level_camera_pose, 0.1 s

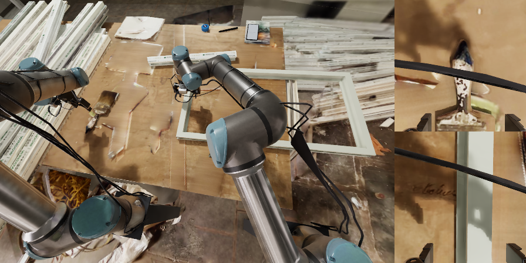R -114 807 611, -1 100 1, -99 -1 12, 87. L -697 745 517, 0 100 0, -95 0 30, 87. Camera 859, -7 90 42, 100 8 0
R471702403499600501401499512087 L326686379500600500405500530087

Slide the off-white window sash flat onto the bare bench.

R475692402499600501401499512088
